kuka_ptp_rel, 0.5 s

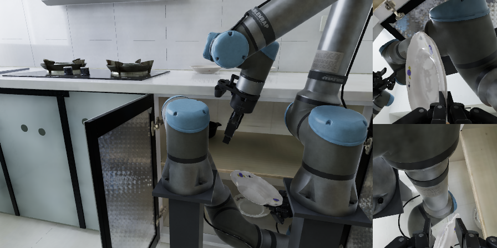R joints 8 -81 -133 -222 -80 195, 150 74 581, 16 29 -94, 98 -18 11, 39. L joints 23 68 -44 181 102 -243, 199 -87 304, -52 76 38, -52 7 -85, 4. Camera -577 49 863, 93 21 -31, 23 -97 0

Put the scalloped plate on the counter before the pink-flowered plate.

R: PTP_REL {A1 -2.46, A2 -7.83, A3 -8.92, A4 8.79, A5 -5.16, A6 14.27}
R: GRIP(38.1)
L: PTP_REL {A1 0.15, A2 -0.03, A3 -0.06, A4 0.10, A5 0.35, A6 -0.01}
L: GRIP(0.0)
